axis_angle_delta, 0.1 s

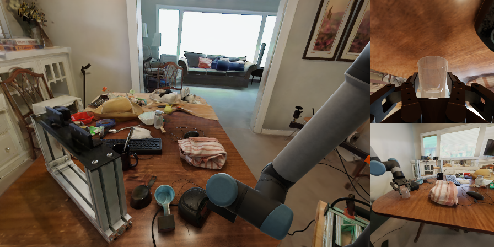R 383 -30 48, 7 -75 -66, 100 10 0, 44. Camera 248 503 563, 54 -72 -44, -78 -63 8

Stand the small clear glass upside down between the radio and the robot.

position: 0.1 0.1 -0.9; rotation: 0.34 -0.61 0.72 0.2; gripper: 0.4
